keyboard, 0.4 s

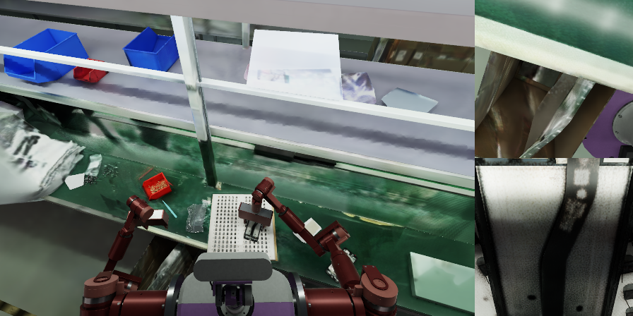R 61 1190 496, -1 100 0, 95 1 -31, 92. L -430 1139 464, 2 100 5, 100 -2 1, 92. Camera 1217, -2 79 62, 100 2 0

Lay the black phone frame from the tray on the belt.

R> f3
